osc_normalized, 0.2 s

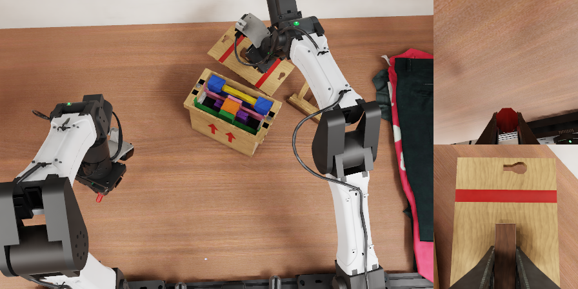R 574 -79 88, 37 37 -85, 76 -65 5, 18. L 235 287 77, -30 15 -94, -44 -90 0, 16. Camera 24 31 896, 36 -1 -93, -4 -100 0

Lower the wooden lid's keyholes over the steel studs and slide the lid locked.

[0.020, -0.043, 0.152, 0.018, -0.056, -0.063, 1.00, 0.041, -0.033, 0.033, -0.044, -0.047, -0.033, 1.00]
